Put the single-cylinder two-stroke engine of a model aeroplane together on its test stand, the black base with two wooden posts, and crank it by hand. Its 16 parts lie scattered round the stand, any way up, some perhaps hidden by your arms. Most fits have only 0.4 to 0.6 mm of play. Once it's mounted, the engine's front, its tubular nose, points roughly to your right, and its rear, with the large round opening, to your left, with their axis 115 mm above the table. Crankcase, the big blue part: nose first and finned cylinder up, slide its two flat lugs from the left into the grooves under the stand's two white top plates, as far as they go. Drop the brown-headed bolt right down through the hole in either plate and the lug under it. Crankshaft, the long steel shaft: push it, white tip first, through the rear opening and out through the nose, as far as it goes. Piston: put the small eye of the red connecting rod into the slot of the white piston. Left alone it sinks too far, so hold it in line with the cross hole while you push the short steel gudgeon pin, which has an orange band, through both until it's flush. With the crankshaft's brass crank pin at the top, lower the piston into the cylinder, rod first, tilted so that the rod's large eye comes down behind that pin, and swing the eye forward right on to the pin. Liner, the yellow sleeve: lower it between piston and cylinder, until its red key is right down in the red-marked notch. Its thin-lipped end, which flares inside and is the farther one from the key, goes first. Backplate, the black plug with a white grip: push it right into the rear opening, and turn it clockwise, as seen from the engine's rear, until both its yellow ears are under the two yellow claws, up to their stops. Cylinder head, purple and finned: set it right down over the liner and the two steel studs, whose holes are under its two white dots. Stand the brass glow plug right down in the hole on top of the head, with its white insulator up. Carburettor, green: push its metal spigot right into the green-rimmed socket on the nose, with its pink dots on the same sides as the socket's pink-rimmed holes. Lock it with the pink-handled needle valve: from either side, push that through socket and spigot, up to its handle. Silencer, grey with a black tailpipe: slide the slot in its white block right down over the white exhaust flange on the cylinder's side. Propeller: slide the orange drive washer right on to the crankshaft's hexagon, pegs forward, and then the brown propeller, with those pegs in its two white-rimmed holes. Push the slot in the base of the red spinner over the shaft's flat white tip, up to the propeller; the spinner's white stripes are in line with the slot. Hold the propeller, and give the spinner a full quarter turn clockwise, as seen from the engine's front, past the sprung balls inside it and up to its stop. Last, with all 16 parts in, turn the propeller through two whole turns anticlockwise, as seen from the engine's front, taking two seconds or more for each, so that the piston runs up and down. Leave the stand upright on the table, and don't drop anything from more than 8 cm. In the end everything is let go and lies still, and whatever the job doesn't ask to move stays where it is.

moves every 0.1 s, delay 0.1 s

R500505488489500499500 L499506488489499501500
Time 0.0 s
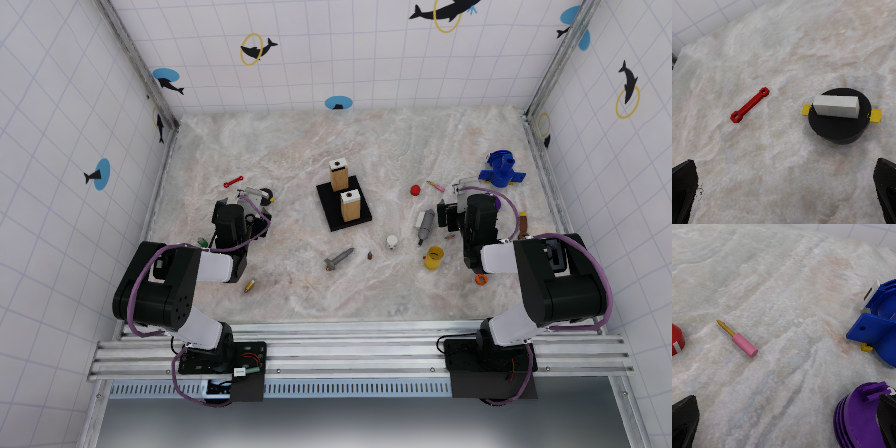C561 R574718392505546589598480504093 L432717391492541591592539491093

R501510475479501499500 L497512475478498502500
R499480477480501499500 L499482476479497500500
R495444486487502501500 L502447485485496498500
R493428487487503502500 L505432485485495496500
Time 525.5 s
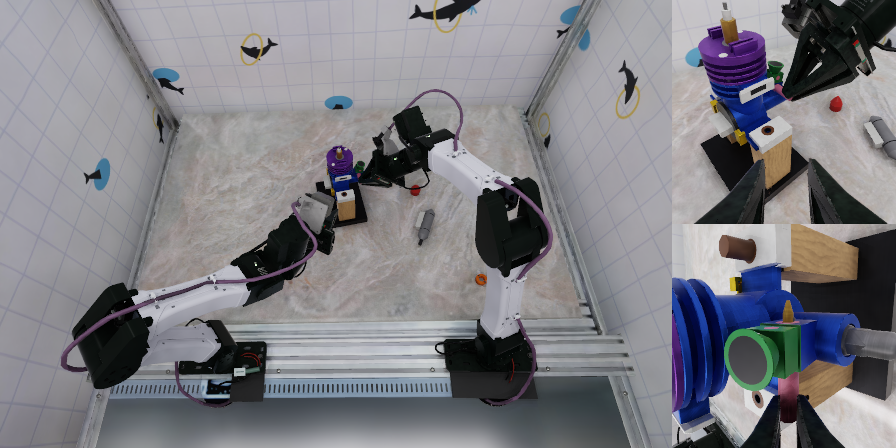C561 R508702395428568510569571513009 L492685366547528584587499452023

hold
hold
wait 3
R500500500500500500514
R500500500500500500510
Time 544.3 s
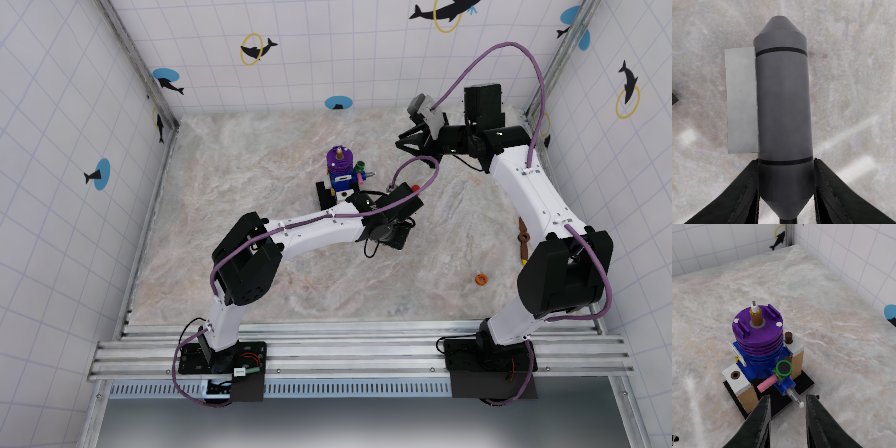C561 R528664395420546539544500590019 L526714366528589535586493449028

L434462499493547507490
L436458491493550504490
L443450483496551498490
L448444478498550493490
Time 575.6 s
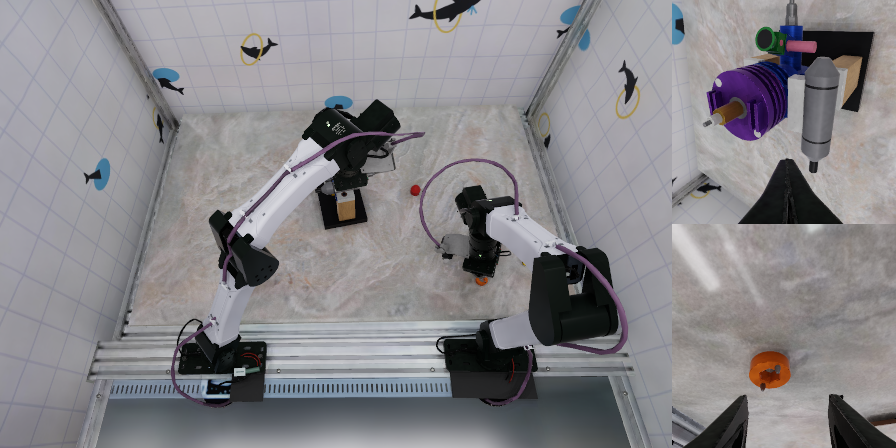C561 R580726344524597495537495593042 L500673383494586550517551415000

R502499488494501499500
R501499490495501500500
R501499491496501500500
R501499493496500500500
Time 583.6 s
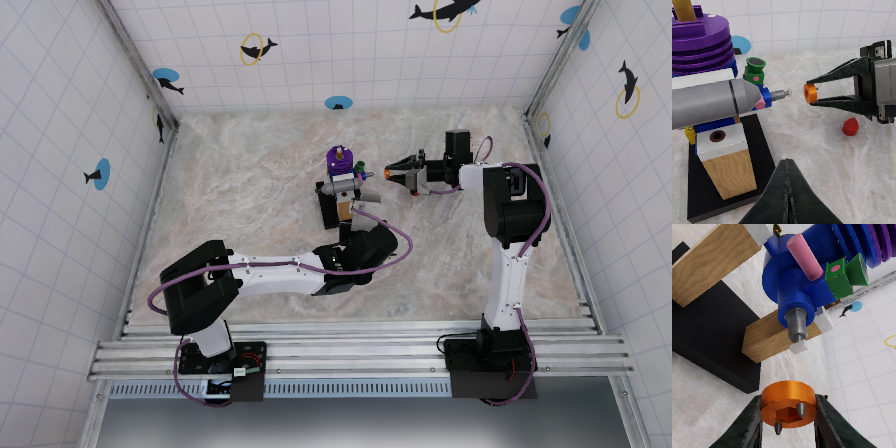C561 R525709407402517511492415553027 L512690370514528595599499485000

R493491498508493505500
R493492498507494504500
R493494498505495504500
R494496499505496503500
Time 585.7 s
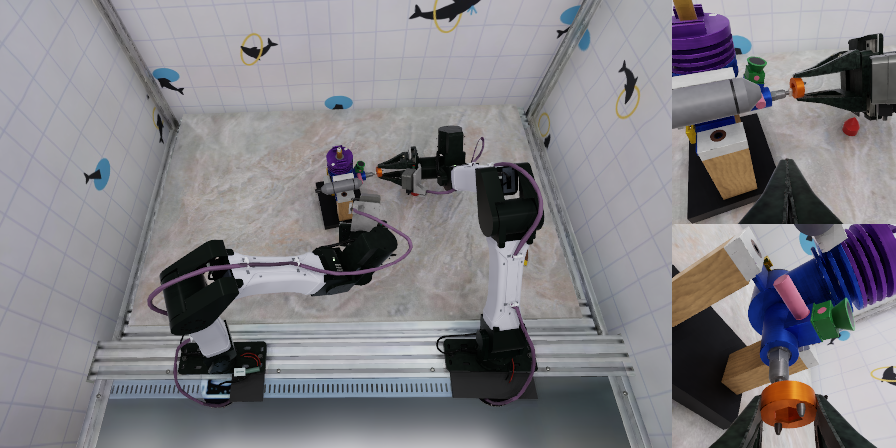C561 R519706405400509503493412546027 L512690370514528595599499485000

R500506502499502498500
R500505501
R500504501
R500502500
hold
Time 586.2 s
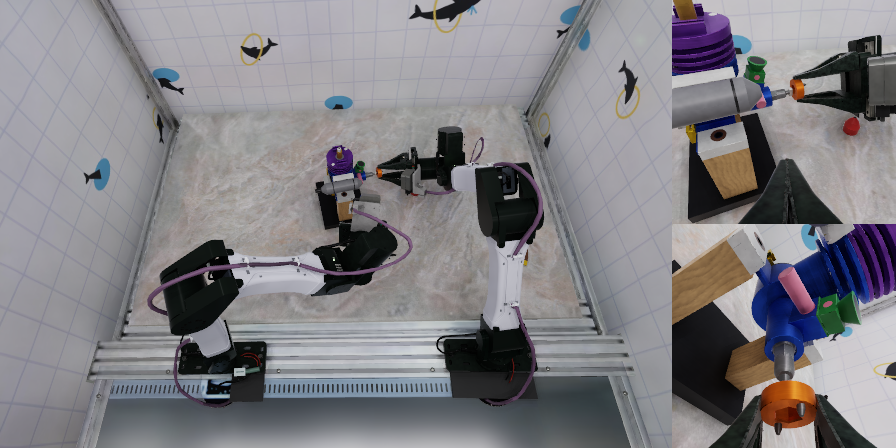C561 R519707406401511504492412547027 L512690370514528595599499485000

hold
hold
hold
hold
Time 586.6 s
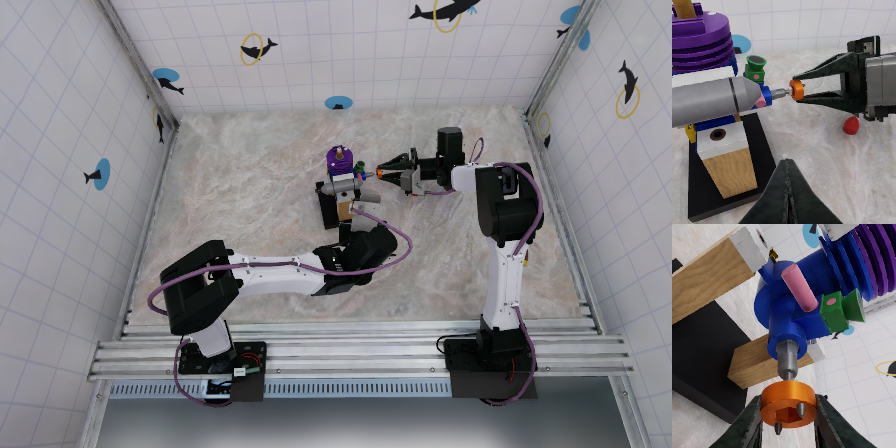C561 R519707406401512504492412547027 L512691370515528595599499485000

R499499500
R498498500
R497498499
R497498499
R497498500
R497498500499501501500
R497499500
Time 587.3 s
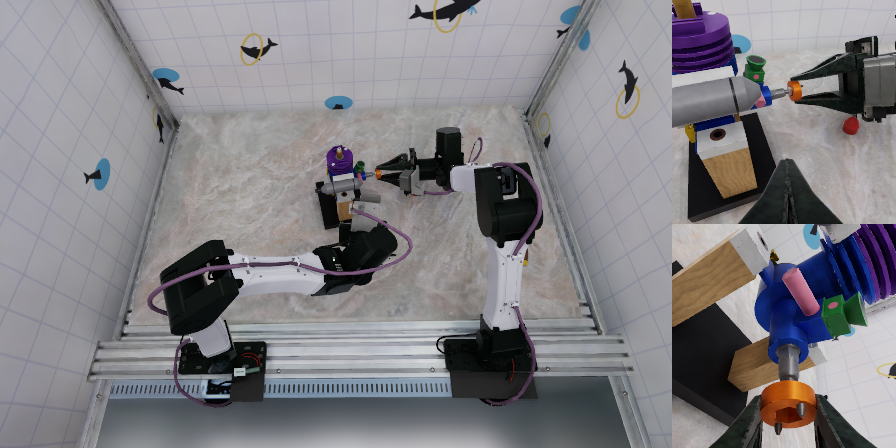C561 R519707405401511504492412548027 L512691370515528595599499485000

R498499499
hold
R499501499
R499500499
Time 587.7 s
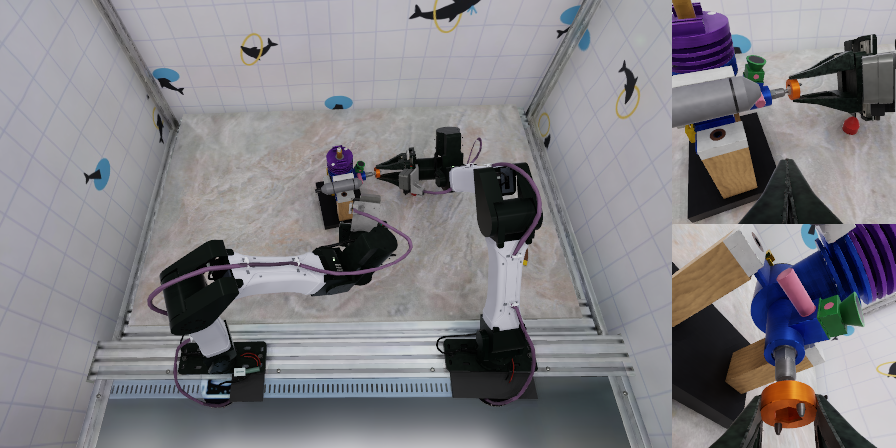C561 R518707406401511504492413548027 L512691370515528595599499485000

hold
hold
hold
hold
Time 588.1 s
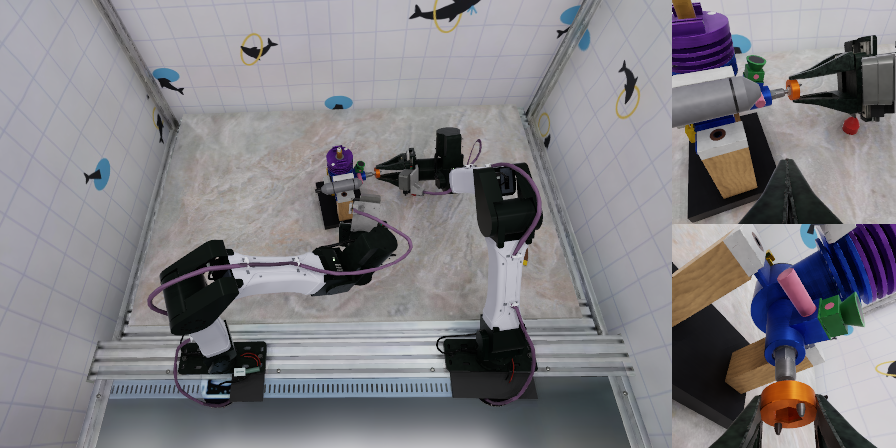C561 R518707406401511505493413548027 L512691370515528595599499485000

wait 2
R497500499
R494500499
R492500498
R490500498499499499500
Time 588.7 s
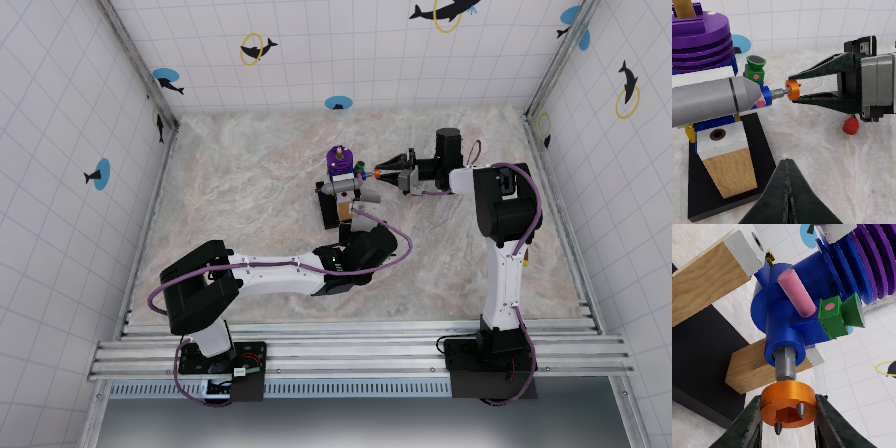C561 R518707405401511505493413548027 L512691370515528595599499485000

R489499498
R500500500500500500500
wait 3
R501500499498499499500
R502500499497498499500
R502500499497498499500
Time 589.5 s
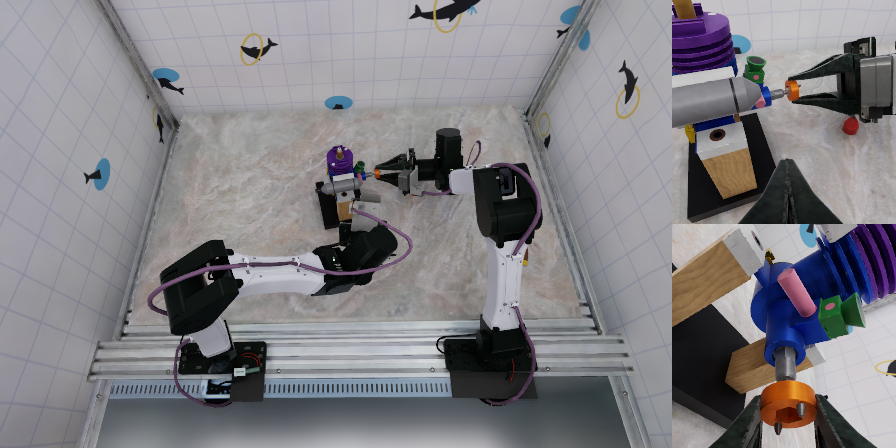C561 R518707405401511505493413548027 L512690370515528595599499485000

R502499500498498499500
R502499500
R502499500
R502499500
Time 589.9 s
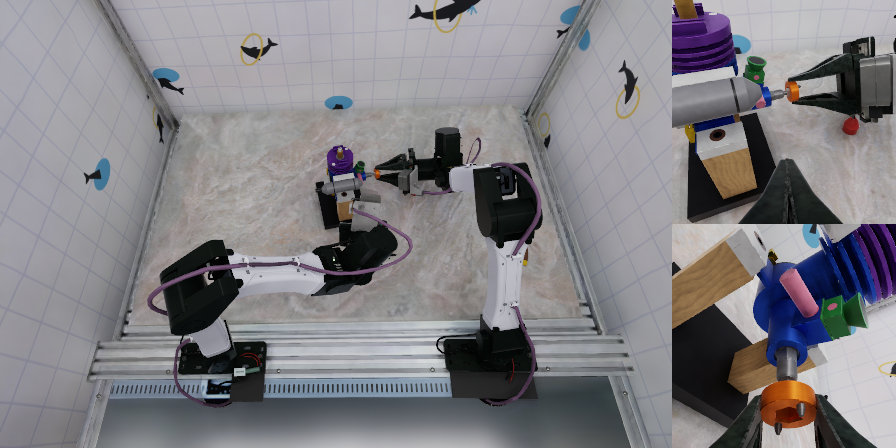C561 R518707405401512504492413549027 L512690370515528595599499485000

R502499500
R502499500
R502499500
R502499500
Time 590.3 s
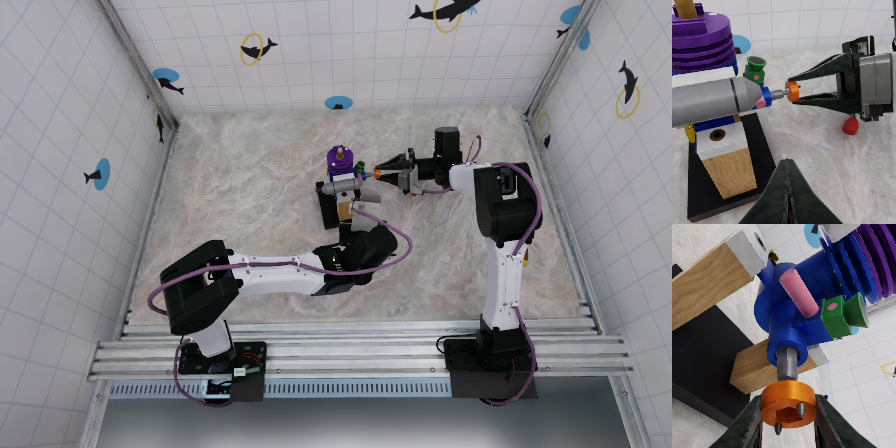C561 R518707405401512503491414550027 L512690370515528595599499485000

hold
hold
hold
hold
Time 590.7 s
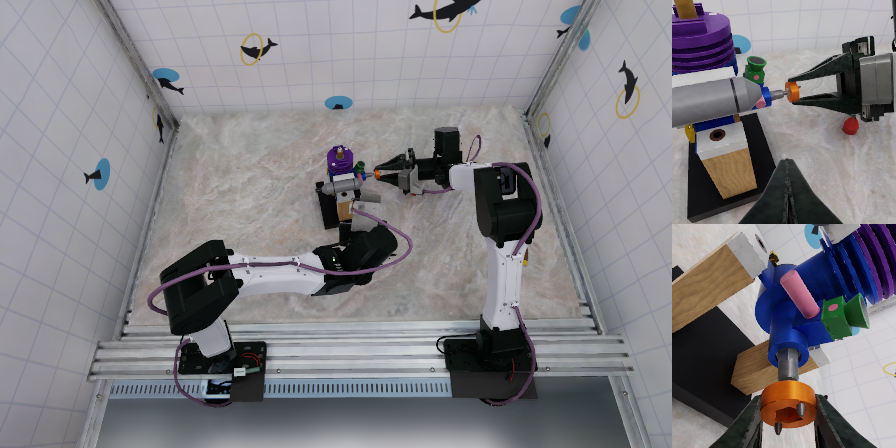C561 R518707405401512503491414550027 L512690370515528595599499485000

R498498500
R496497501
R494498500
R493498500
R491498500
R489499499
R489500499
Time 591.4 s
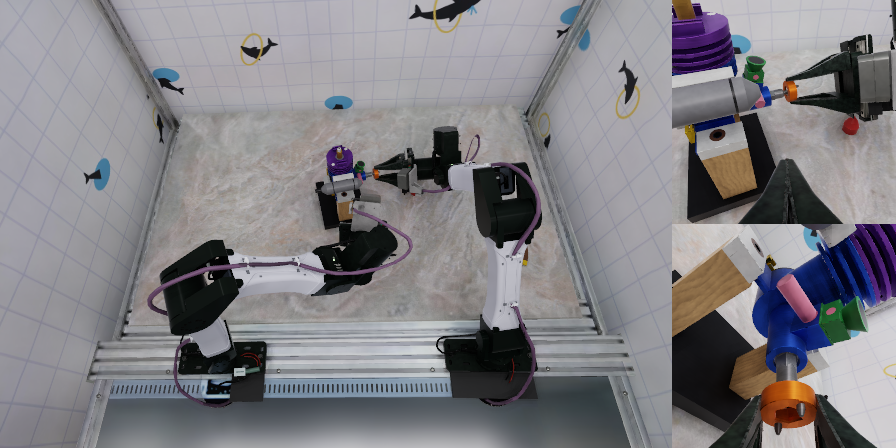C561 R517707405401512502491415551027 L512690370515528595599499485000

R491501500
R500500500500500500500
R500500500
hold
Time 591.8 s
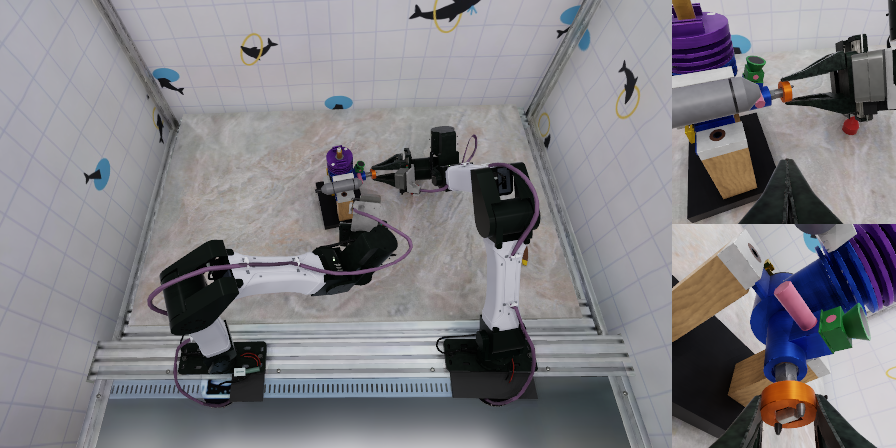C561 R516707404401512502491415552027 L512690370515528595599499485000

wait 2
R497499501502501500500
R494499501
R493500501502502500500
R492501500
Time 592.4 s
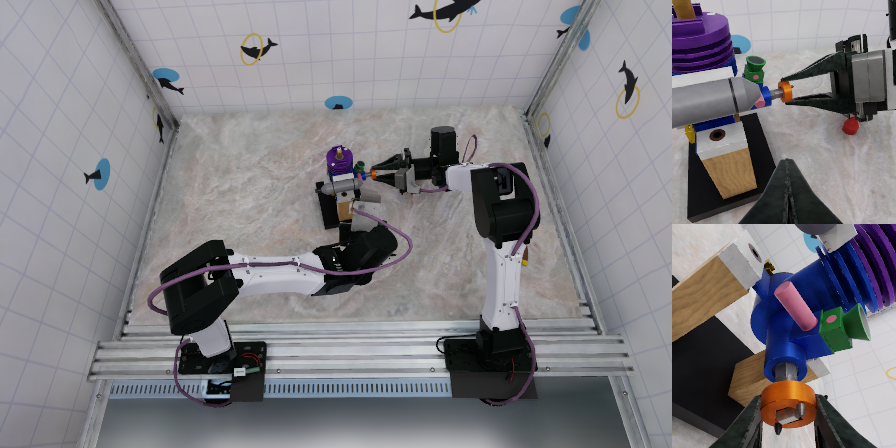C561 R516707405401512502491415552027 L512690370515528595599499485000

R490501499503502500500
R490501499503501500500
R490500500503501500500
R493501500
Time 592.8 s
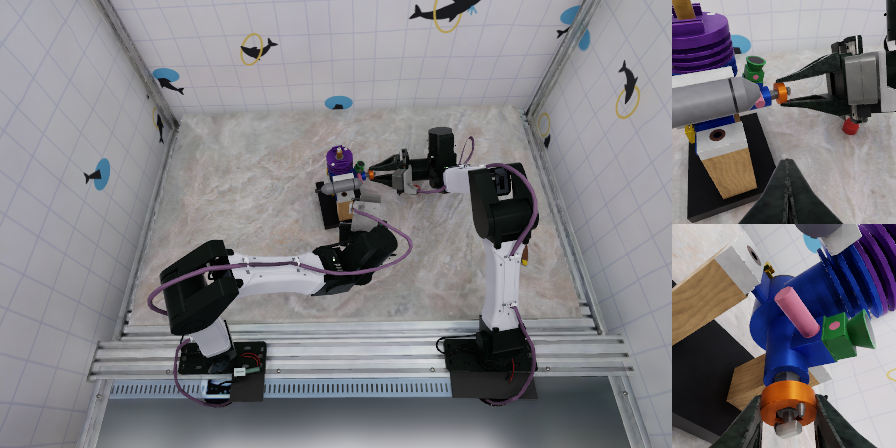C561 R514707404401512502491415552027 L512690370515528595599499485000

R493501500
R492500500
R492500500
R492500500502502500500
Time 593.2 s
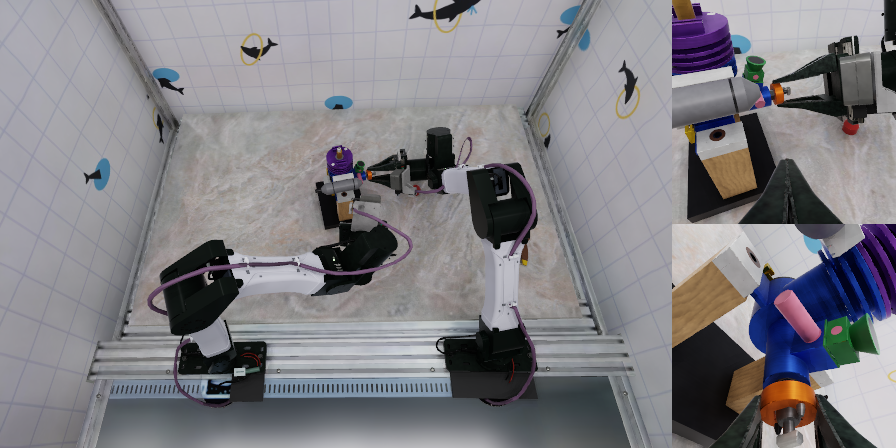C561 R513707404401512502491415552027 L512690370515528595599499485000

R491500500503502500500
R490500500503502500500
R491500500503502500500
R492500500
